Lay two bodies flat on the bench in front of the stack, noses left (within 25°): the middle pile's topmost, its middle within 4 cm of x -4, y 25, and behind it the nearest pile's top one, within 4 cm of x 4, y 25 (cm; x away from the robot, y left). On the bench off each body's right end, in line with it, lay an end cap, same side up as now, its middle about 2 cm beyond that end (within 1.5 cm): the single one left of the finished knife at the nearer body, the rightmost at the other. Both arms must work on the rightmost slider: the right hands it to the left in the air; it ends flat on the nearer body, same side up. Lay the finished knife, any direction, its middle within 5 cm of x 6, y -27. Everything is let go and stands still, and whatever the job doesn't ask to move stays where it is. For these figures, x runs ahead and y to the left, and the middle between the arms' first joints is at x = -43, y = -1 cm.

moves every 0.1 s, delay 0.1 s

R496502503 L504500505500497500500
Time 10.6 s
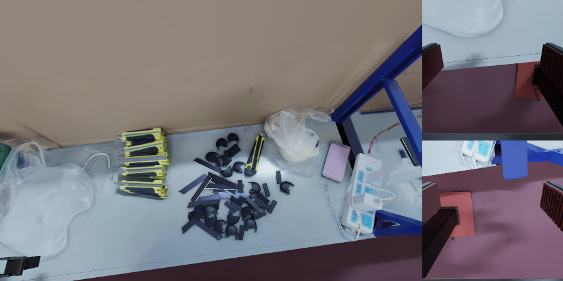C569 R616612243499600504600501500088e664580218 L390649233502600500600498503087e365621194

R492503506502501500500 L508499510500493500500
R483507512503502499496e507484498 L517498520500486500495e501489514
R476511517504502499495e506479500 L525498528500481499495e504485519
R468517523505502498493 L531497538500476500492
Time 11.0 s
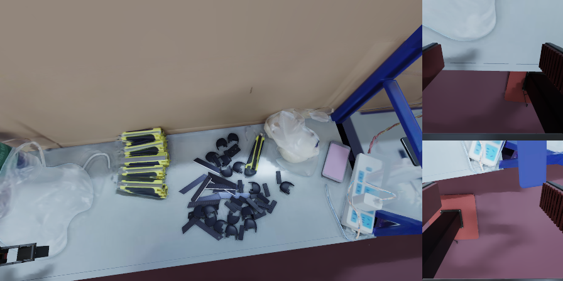C569 R609616247499600506600501497084e662578219 L396649240502600499597499523082e369618199

R459520529507503498495 L539496546500470500500
R453522531507503499494 L545495549500469500493
R449523532507504499500 L545495550500468500495e538479531
R448523533507504499494 L545495551500467499492e538475529
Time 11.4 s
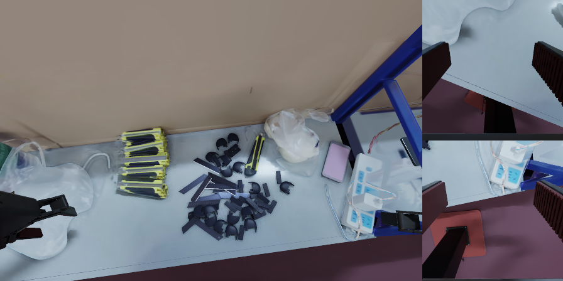C569 R591627259503599515600499490076e651580224 L413648260500600499575500566073e383612212

R447523532507503499500 L544495551501467500500
R448524532507504499494 L545495550500467500493
R448524532507504499495 L546494549500468499500
R448523532507504499493 L545495549500469500493
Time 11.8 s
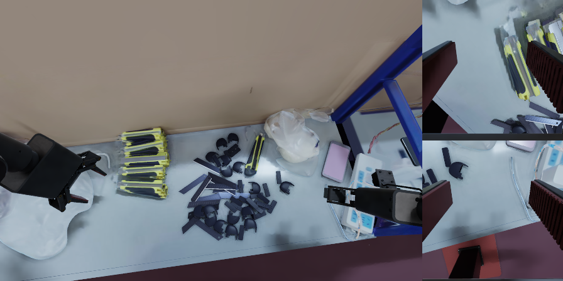C569 R569638272505597525599499484069e632586229 L430646281500600500532500595064e401599222

R448523532507504499500 L544496549500469500495
R448523532507504499494 L535505538500474500494
R448523531507504498500 L526514528500481500500
R450523531506504499494 L514518515500490499500
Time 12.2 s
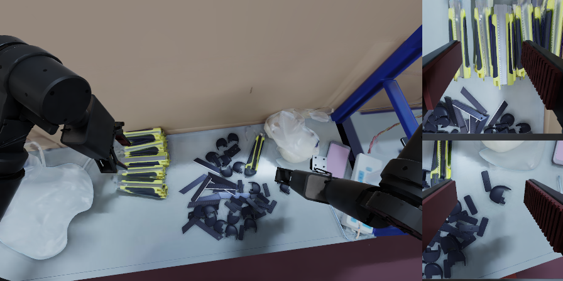C569 R548649286509594534597499477061e611591230 L444649298499600500493500600056e415586228

R451524530506503499500 L505519505
R465525526505503499500 L502511502
R476525521503502500500 L500504501
R488519515
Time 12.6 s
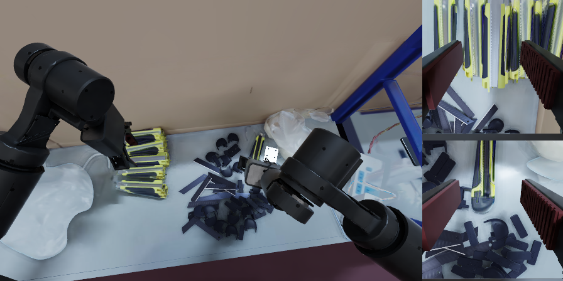C569 R533661296511591539596500472057e595592228 L446653299500600500491500600056e418584228

R497514510
R500506506
R499499503
R499497502
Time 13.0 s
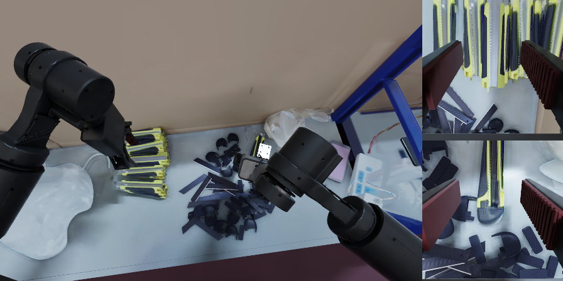C569 R532665299511591539596500472057e593593227 L446653299500600500491500600056e418584228

R499496502
R500496502
R500496502
R500497501
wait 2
R501506502 L503506500
R501512505500501500500 L506512500
R502520508500502500500 L509521501499501500494
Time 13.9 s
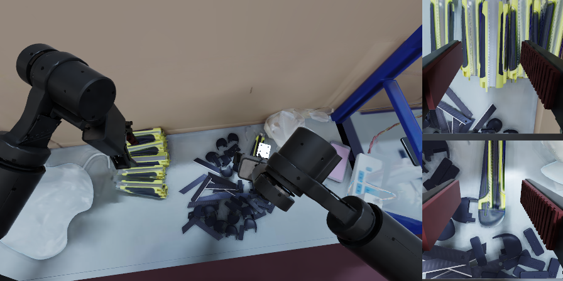C569 R532667300512591540596500471057e592594226 L447655300500600501491499600056e419584228

R504527509 L510528501499501501494
R504524508 L507525500
R503520507 L503521499
R502515506 L501516500
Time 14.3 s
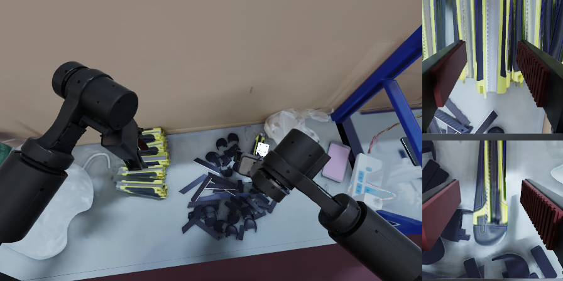C569 R534676304512591540596500471057e591596225 L450665300500600500492500600049e422585227

R502512504 L500514499
R501506502 L500507499
L500502499
hold
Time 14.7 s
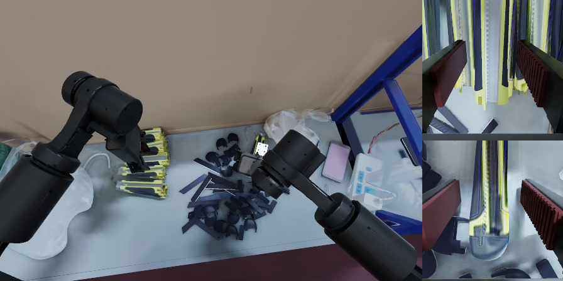C569 R534679305512591540596500470057e590596225 L450668300500600500492500600049e422586226

hold
R500500500500501500465 L500501500500500500472
R500500500500501500465 L500502500500500500472
R500500500500500500476 L500502500500500500482
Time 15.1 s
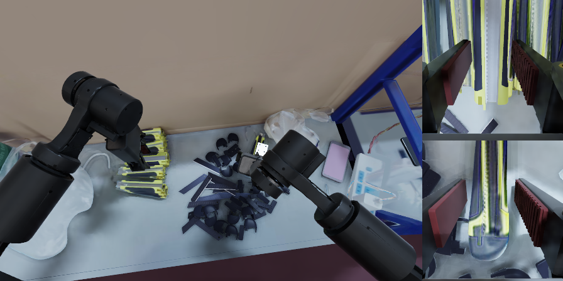C569 R534679305512591540595500470033e590596225 L450668300500600500492500600030e422586226

R500500500500500500490 L500501500500500500492
R500491499500500500490 L500492500500500500492
R500483499500500500490 L500484500500501500492
R500472490500497500490 L498479489
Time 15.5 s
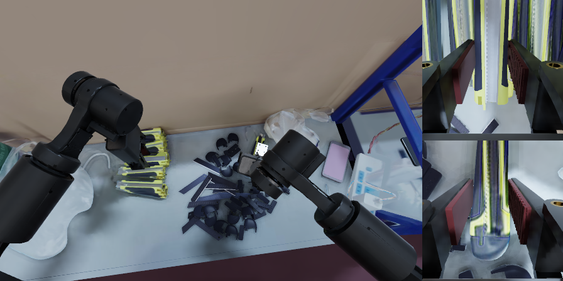C569 R534677304512591539596500470033e592596225 L450666300499600499492501600030e421588226

R501463483501495500490 L497474480501501499490
R508471465501493500490 L494486460501502499490
R515483450500492500490 L491500444500502500490
R529494448500491499490 L490509438499503500490
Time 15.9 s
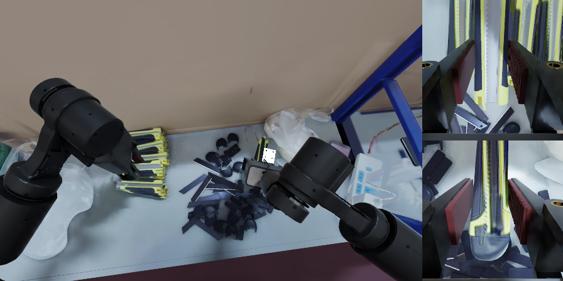C569 R537664291508591541598501479033e604597226 L448659285499600501494499600030e414601220

R539500452500491499490 L492510438499503500490
R548504458500491499490 L492512438500503500490
R554507464500492500490 L492515438
R556508466500493500490 L492518439500503500490
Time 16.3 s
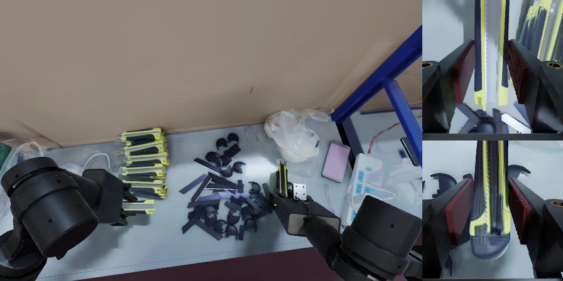C569 R555666272503591541600500493033e629599223 L445663259500600500497500600030e409620207

R556508467500493499490 L493519441500503500490
R546515473500493499490 L495525455
R538522479500495499490e550420503 L496531470e480519472
R525522490500497499490e525443505 L497527485e480510484
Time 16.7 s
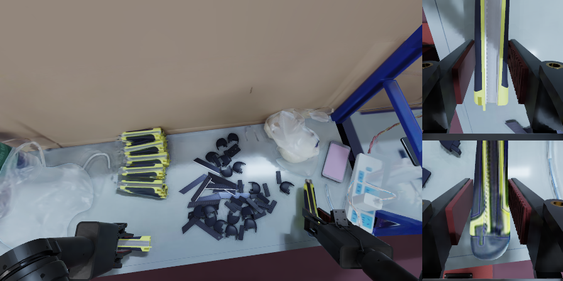C569 R573672260498591541600502501033e652591219 L444673239500600500500500600030e405631194

R514519499 L497521495
R503516500 L499515499
R500512500 L499511499
R500506500 L500506500
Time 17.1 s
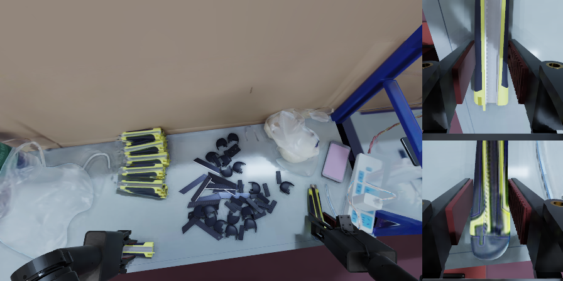C569 R576678260499591541600500502033e657581219 L444680238500600500500500600030e400634189

Re498495503 L500502500
Re498494503
hold
hold
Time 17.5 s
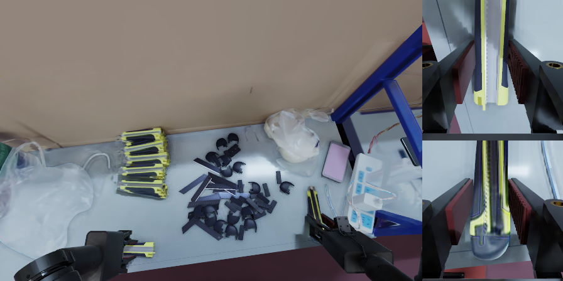C569 R576679259498591541600500503033e656581220 L444680238500600500500500600030e400634189

hold
hold
R500500500500500499517 L500500500500501500517
R500500500501500500517 L500500500500501500517
R500499501501500500514 L499499500500500500514
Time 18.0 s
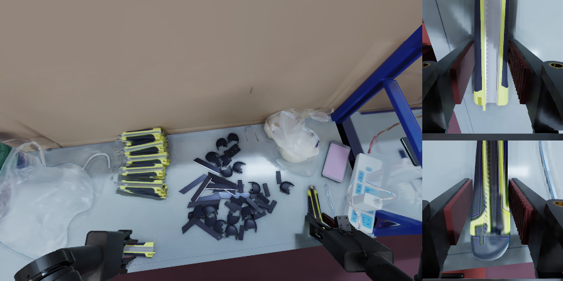C569 R576679261499591542600500502044e656580220 L444680238500600500500500600043e400634189

R500498501e498490504 L500498500
R498487500500499500500e499481506 L500488501
R498475501500497500500 L500478501e502492514
R491466508500485499500 L502467508e507486523
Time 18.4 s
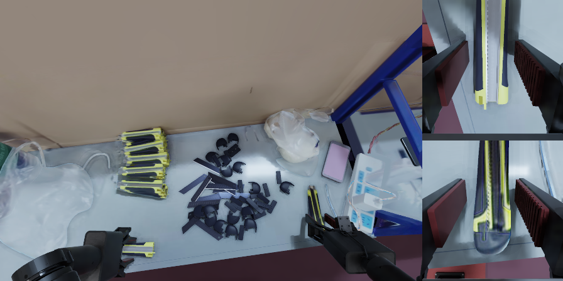C569 R576674260498591541600500504047e657574221 L443676238500600500500500600045e401632192

R483461513499474499500 L502461515
R472468525499471500500 L506464532
R462478534499469499500 L509470546500499500500
R456488539498468499505 L509478553
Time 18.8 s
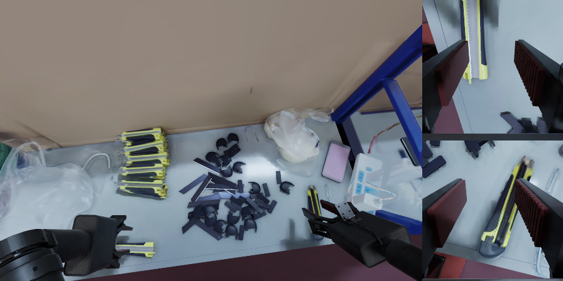C569 R567663267485592536590497544047e658566221 L444664247499600500500500600045e405624202

R452494539497469500505 L509485556
R451497538497470500505 L508490554
R450498537497469500500 L508491551
R451500536497471500500 L506502540500498500500
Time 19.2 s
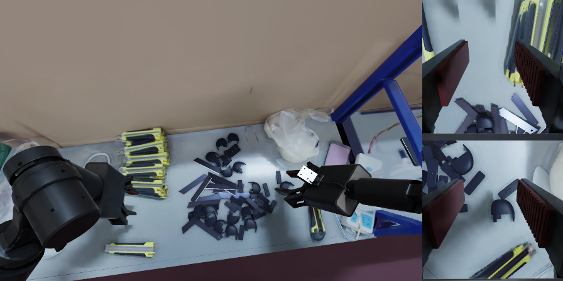C569 R545660286470593520549497587051e641571229 L448658272499600499500501600045e409610216

R452502534496473500500 L505512529
R461510523497480500500 L502515515
R468516514497488500500 L500514505
R481517507499493499500 L500508500
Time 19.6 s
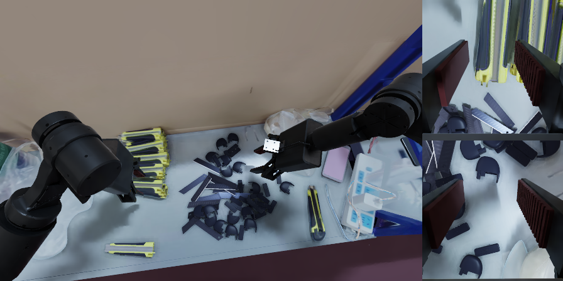C569 R529663297466594507518500598051e619576234 L449663281500600500498500600045e411605219

R490517503 L500502499
R495510500
R499504499
hold
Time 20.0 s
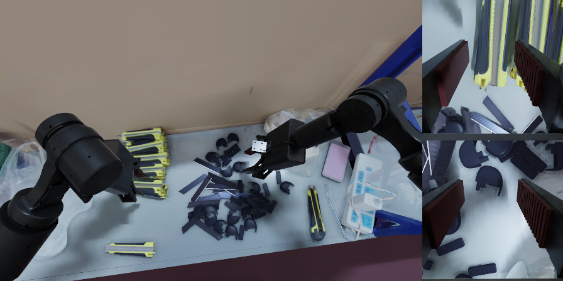C569 R526667297466594506517500599051e611578234 L449664280500600499498501600045e411605219

hold
R496509499500502500500 L499506499
R493517499500504500500 L498512499500501500500
R491523499 L498515499
R491526500499501499500 L499516499
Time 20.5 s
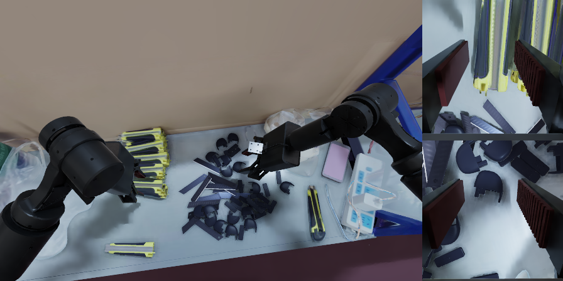C569 R523672298466594507521500598051e608580233 L449668280500600500499500600045e410607218

R492522499 L500514499
R493516499 L500512499
R496508499 L500507500
R499502499
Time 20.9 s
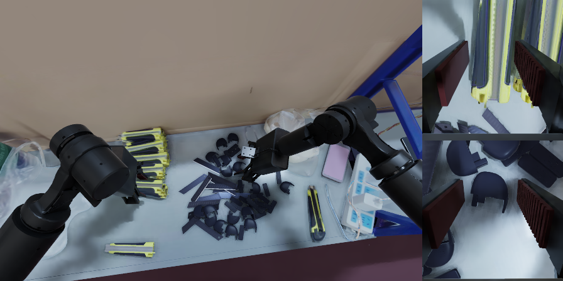C569 R521679298467594506521501598051e604583232 L449673280500600500498500600045e410609217

hold
hold
hold
R500501500500500500477 L500499500500500500476
R500501500500500500477 L500500499500500500476
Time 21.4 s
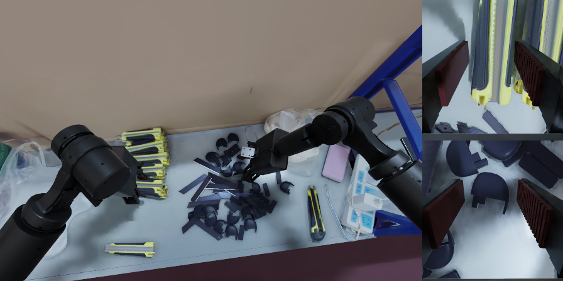C569 R521679298467594506521501598045e603583232 L449673280500600500498500600037e410609217

R500500499500500500484 L500500500500500500485
R500500500500500500494 L500500500500500500492
R501500501500500500494 L500500500500500500492
R500500500500500500494 L500500500500500500492
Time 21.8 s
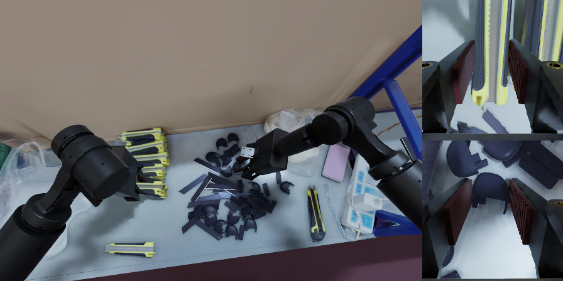C569 R521679298467594506521501598035e604582232 L449673280500600500499500600031e410609217

R500491500500500500504 L500491500
R500481500 L500483500
R497468497501496500500 L497482488
R494458494501493500500 L494485475
R477468478500492501500 L491498460
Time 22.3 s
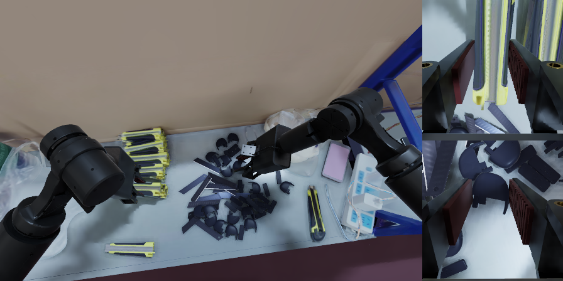C569 R520668296467594505517501599035e604580233 L448666275499600500499500600031e408611215

R462481462500492501500 L488510449
R455491453500491500500 L489522458
R454497451501490500500 L493530471
R454498452501490500500 L496526486
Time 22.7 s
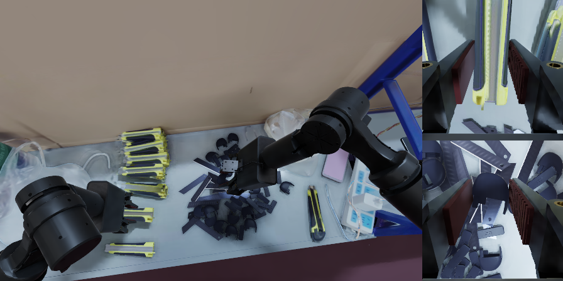C569 R503663278466594501505501600035e600578233 L444673258500600500499500600031e403621206

R453498451500490500500 L498520495
R453498451500491500500 L500514499
R453498451500491500500 L500511499
R454498451500491500500e464507488 L500506500
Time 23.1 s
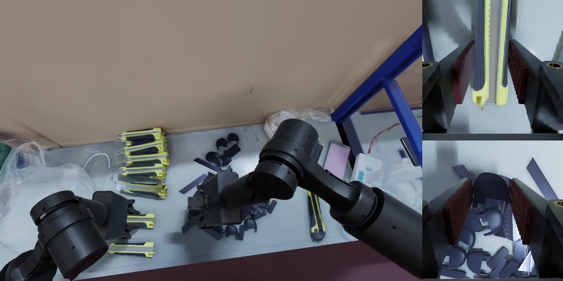C569 R484662258466594497492501600035e589580230 L444680257500600500499500600031e401625202

R454498451500492500500e462507486 L500502500
R459503457500492500500
R466508463500492500500
R480513478500496500500
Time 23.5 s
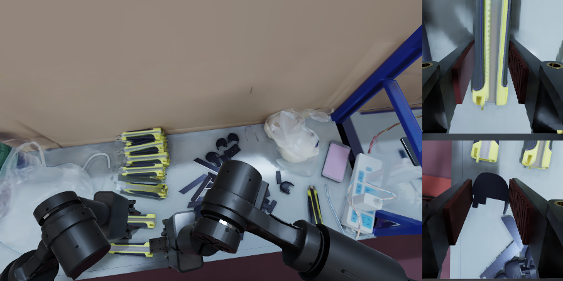C569 R468663239467594493480501598035e577582225 L444680257500600500499500600031e401625201

R492516491
R496510497
R499504499
hold
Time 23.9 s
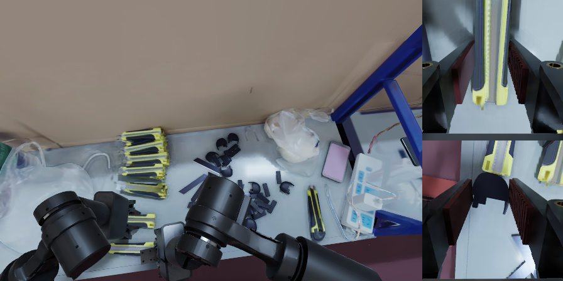C569 R465667237467594493480500598035e573583222 L444680257500600500499500600031e401625201

hold
hold
R501506500 L500500500500499500517
R501512500 L500500500500499500517
R501518500 L500499500500500500514
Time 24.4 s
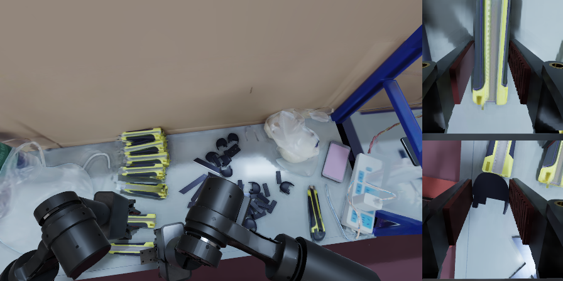C569 R465669237466594493479500598035e573585222 L444680257500600500499500600043e401625201

R501523500 L499498500
R501520499 L499486500500500499500
R501515499 L499475500
R501511500 L493464500500505492494
